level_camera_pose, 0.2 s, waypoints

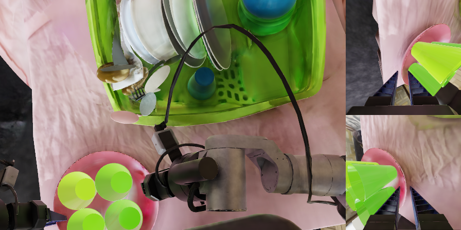R -42 940 18, -48 88 0, 84 46 30, 29. L -250 940 -56, 52 85 2, 81 -50 29, 29. Camera 974, 0 98 18, 100 0 0
R489735254452588500584546530029 L438735236552585502581450529029

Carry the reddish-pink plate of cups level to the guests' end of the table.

R494726254452588501584546530030 L432726236552585502581450530032
